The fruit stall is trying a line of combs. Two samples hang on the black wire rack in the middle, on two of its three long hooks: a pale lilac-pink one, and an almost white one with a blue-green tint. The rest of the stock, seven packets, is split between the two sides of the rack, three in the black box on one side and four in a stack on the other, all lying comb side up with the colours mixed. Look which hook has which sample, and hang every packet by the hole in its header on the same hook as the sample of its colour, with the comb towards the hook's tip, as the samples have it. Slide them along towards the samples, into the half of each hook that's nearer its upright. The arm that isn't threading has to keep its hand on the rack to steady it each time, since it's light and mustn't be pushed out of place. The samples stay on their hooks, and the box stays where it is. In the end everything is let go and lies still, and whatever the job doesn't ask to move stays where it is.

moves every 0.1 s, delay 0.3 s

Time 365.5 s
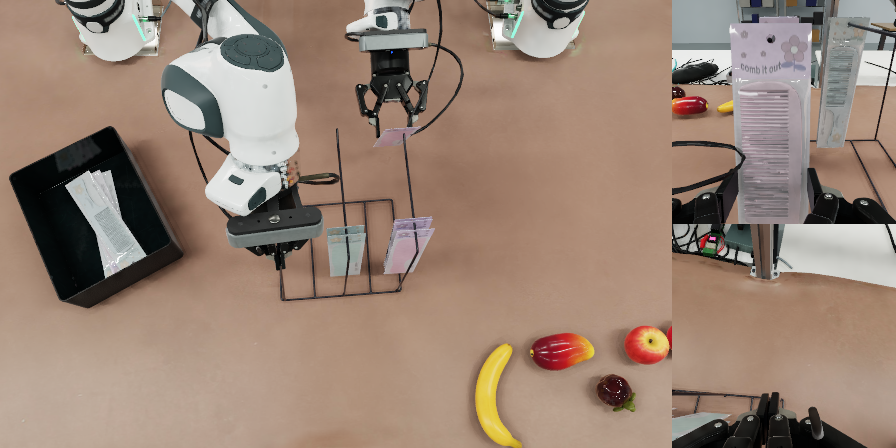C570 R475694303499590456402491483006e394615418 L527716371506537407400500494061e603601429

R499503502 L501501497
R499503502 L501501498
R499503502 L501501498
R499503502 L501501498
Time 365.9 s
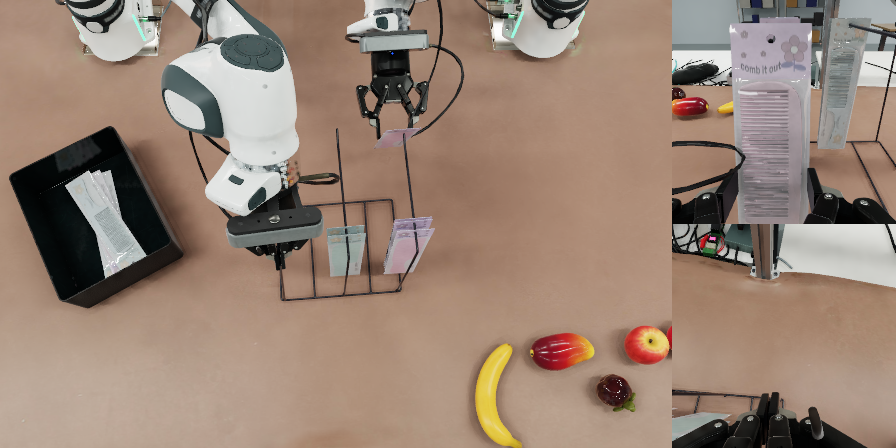C570 R475694303499590456402491483006e394615418 L527716371506537407400500494061e604601429

R499503502
R499503502
R499503502
R499503502 L499501501
R499503502 L499501501
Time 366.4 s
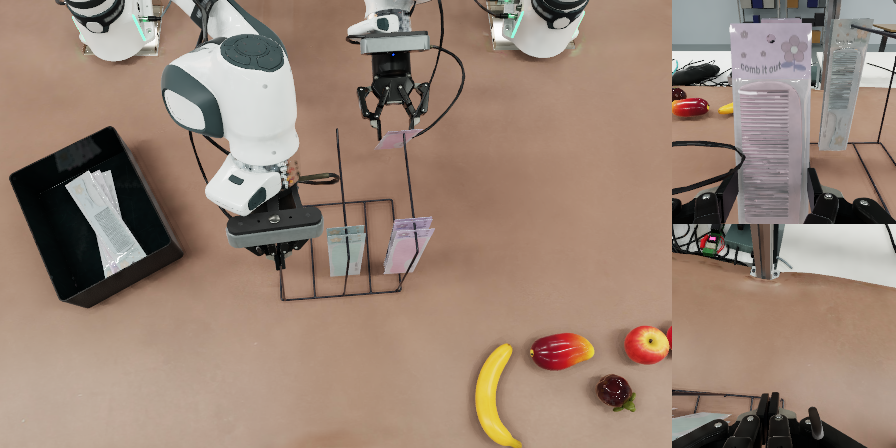C570 R475694303499590456402491483006e394615418 L527716370506537407400500493061e604601429

R499503502
R499503502
R499503502
R499503502
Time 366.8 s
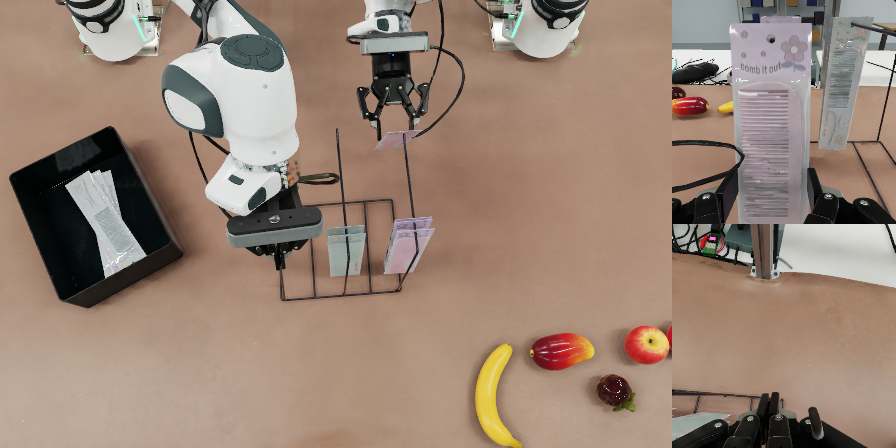C570 R475694303499590456402491483006e394615418 L527716370506538408400500494061e604601429

R499503502 L500499499
R499503502 L500500498
R499503502 L500500497
R499503502 L500501497
R499503502 L500501496
R499503502 L500502496
R499503502 L501503496
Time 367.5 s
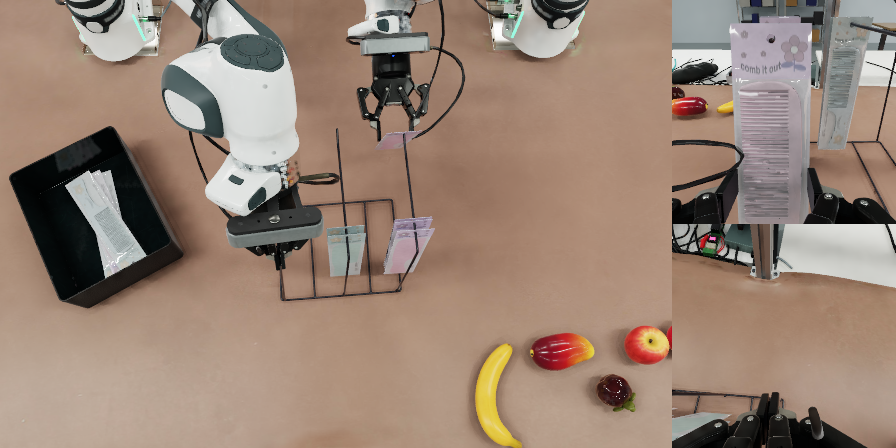C570 R475694303499590456402491483006e394615418 L527716370506537407400500494061e604601429

R499503502 L501503496
R499503502 L500503496
R499503502 L500503497
R499503502 L500504497
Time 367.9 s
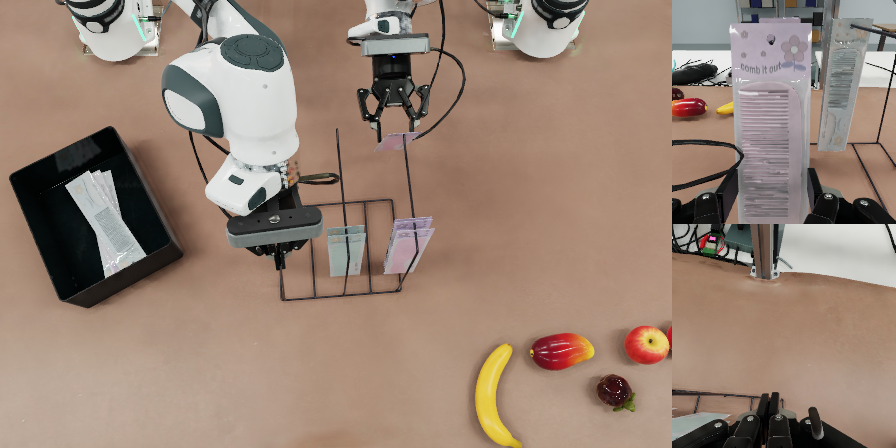C570 R475694303499590456402491483006e394615418 L527716369505537407400500494061e604601429

R499503502 L501504497
R499503502 L501504497
R499503502 L501504497
R499503502 L500504498
R499503502 L500503499
R499503502 L500502500
R499503502
R499503502 L499500502
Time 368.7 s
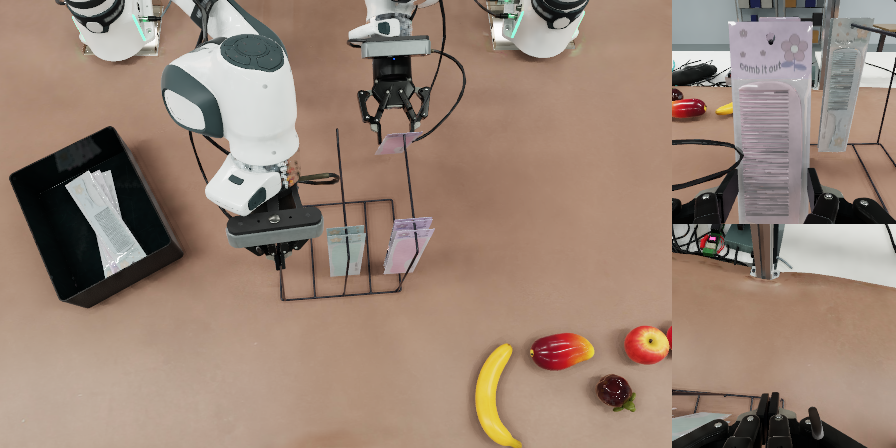C570 R475694303499590456402491483006e394615418 L527717368506537407400500494061e604602428

R499503502 L498498503
R500503502 L498497503
R499503502 L498497503
R499503502 L499497502
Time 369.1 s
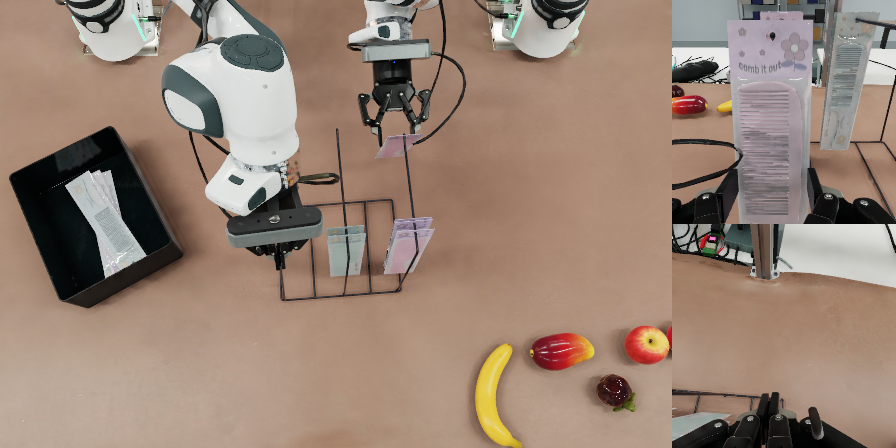C570 R475694303499590456402491483006e394615418 L528718367506538408400500493061e604602427

R499503502 L500497501
R499503502 L501497500
R499503502 L502497500
R500503502 L502497500
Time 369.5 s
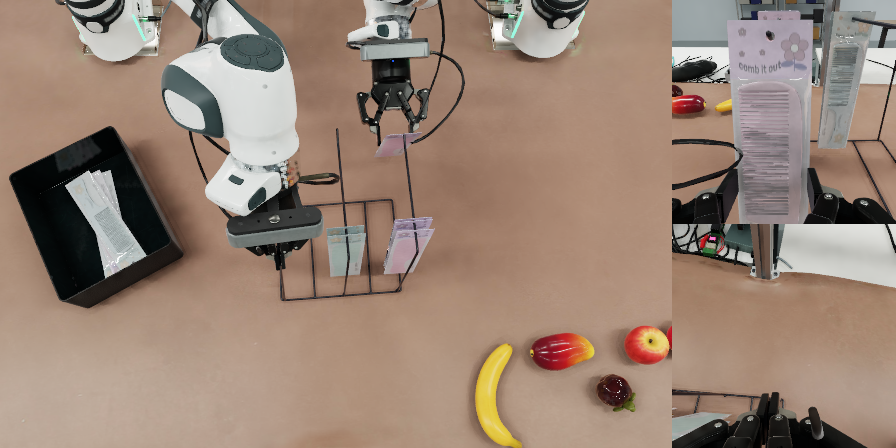C570 R475694303499590456402491483006e394615418 L527718368505538408400500494061e604602427

R500503502 L502497500
R499503502 L502497501
R499503502 L502497501
R499503502 L502497501
R499503502 L501498501
R499503502 L501498500
R500503502 L501499500
R499503502 L501499499
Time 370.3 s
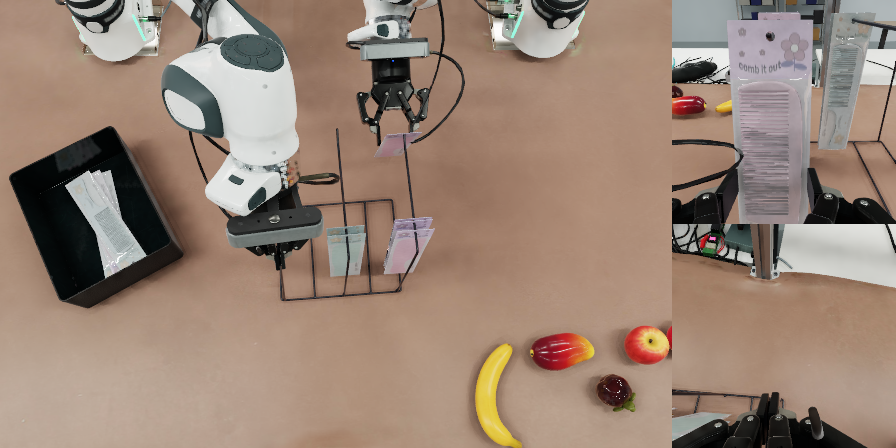C570 R475694303499590456402491483006e394615418 L527717368506538408400500494061e604602427

R499503502 L501500497
R499503502 L501500496
R499503502 L501500496
R499503502 L501501497
R499503502 L501501497
R499503502 L501501497
R499503502 L501501497
R499503502 L500501497
R499503502 L500500497
R499503502 L499500498
R499503502
R499503502
R499503502
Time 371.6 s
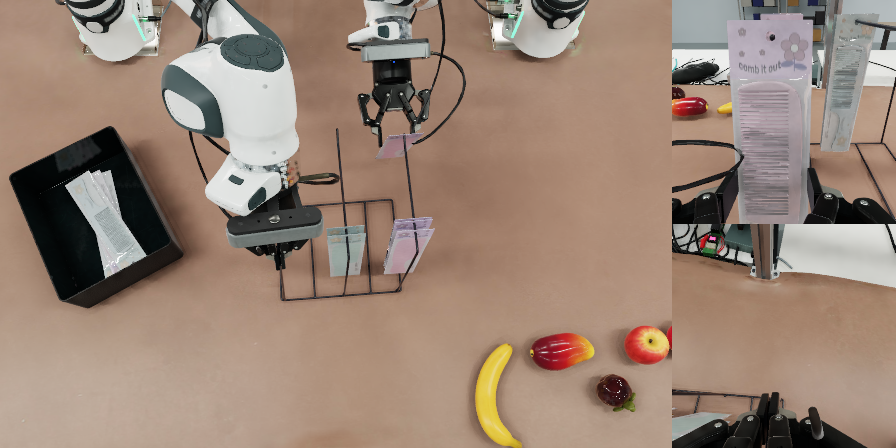C570 R475694303499590456402491483006e394615418 L528717367507538408400500493061e604602427

R499503502
R499503502
R499503502 L499501500
R499503502 L498502500
R499503502 L499502499
R499503502 L499502498
R499503502 L499502499
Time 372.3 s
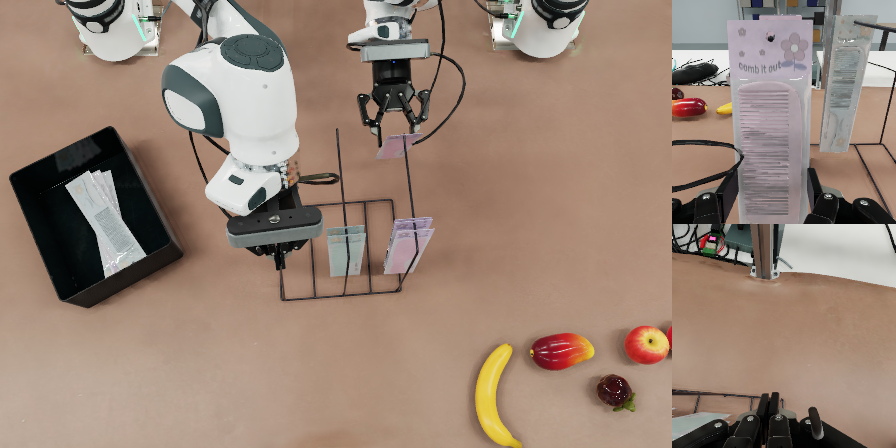C570 R475694303499590456402491483006e394615418 L527717367506537407400500494061e604602427

R500503502 L499502499
R499503502 L499502499
R499503502 L499502499
R499503502
